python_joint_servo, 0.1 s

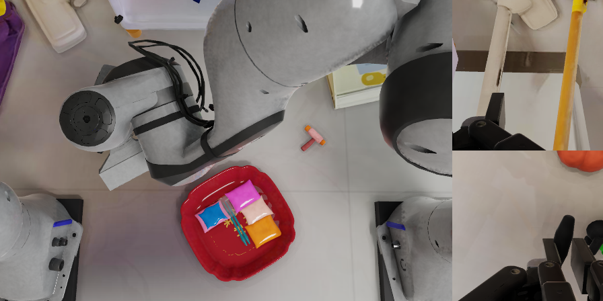R joints 48 34 25 -115 -53 150 83, 215 215 48, 26 13 -96, -48 88 -1, 17. L joints 4 -64 8 -160 3 127 5, 350 446 416, 51 0 -86, -2 100 -2, 89. Camera -13 -4 860, 21 1 -98, 1 -100 -1
right.servo_j([0.829, 0.596, 0.428, -2.007, -0.926, 2.610, 1.443])
right.gripper.move(0.017)
left.servo_j([0.063, -1.110, 0.144, -2.791, 0.055, 2.211, 0.093])
left.gripper.move(0.089)

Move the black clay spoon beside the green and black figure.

right.servo_j([0.803, 0.547, 0.449, -2.061, -0.916, 2.629, 1.398])
right.gripper.move(0.000)
